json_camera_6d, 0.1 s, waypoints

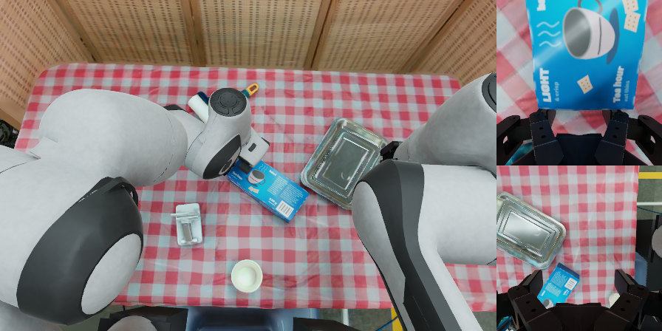R 244 57 586, 1 35 93, -6 93 -35, 85. L -37 -13 910, 0 33 95, -60 75 -26, 56. Camera 874, 1 -35 -94
{"right": {"position": [0.244, 0.057, 0.586], "rotation": [0.998, 0.052, -0.032, -0.060, 0.934, -0.353], "gripper": 0.085}, "left": {"position": [-0.037, -0.013, 0.910], "rotation": [0.796, 0.572, -0.197, -0.605, 0.753, -0.260], "gripper": 0.056}}

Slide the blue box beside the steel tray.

{"right": {"position": [0.244, 0.057, 0.586], "rotation": [0.998, 0.052, -0.032, -0.060, 0.934, -0.353], "gripper": 0.085}, "left": {"position": [-0.031, -0.011, 0.910], "rotation": [0.775, 0.595, -0.212, -0.632, 0.726, -0.272], "gripper": 0.056}}
